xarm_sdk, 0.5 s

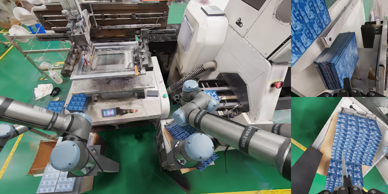R 222 -348 232, -18 -15 -97, 63 -78 0, 2. L 351 648 159, 74 -51 -44, 37 -25 90, 0. Camera -92 -32 998, 55 -6 -83, -7 -100 2
right.set_servo_cartesian([222.0, -348.1, 232.2, -179.9, 13.5, 39.2])
right.set_gripper_position(16)
left.set_servo_cartesian([351.2, 648.1, 159.1, 116.2, 0.2, 55.3])
left.set_gripper_position(0)

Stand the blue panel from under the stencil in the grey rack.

right.set_servo_cartesian([230.6, -439.4, 186.4, -177.0, 6.5, -0.7])
right.set_gripper_position(1)
